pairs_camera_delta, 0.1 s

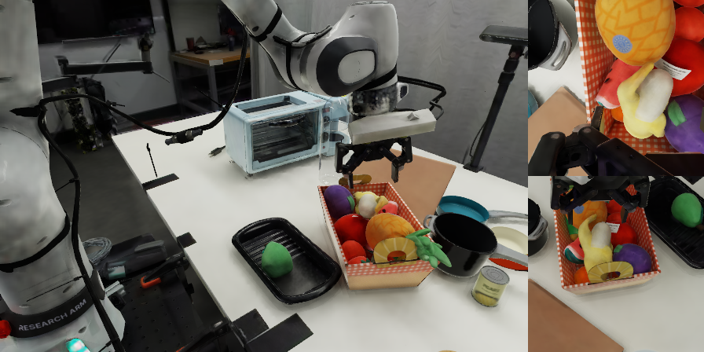R 233 18 671, 18 86 48, -98 15 10, 88. Camera 512, -4 -87 -50

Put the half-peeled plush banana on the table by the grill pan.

position x=+7 y=+23 z=+16 rotation rx=-0.5 ry=-0.5 rz=-0.2
